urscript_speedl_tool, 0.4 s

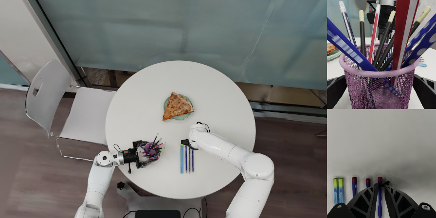R 142 1278 423, 0 99 14, 100 1 -4, 14. L -90 1244 374, 96 16 23, 23 0 -97, 86. Camera 1296, -2 89 46, 100 2 0

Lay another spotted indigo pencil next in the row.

speedl(in_tool([-0.056, -0.074, -0.130, -0.01, 0.03, 0.01]), a=5) # right
rq_move(211) # right
speedl(in_tool([0.000, 0.000, 0.000, 0.00, 0.00, 0.00]), a=5) # left
rq_move(148) # left
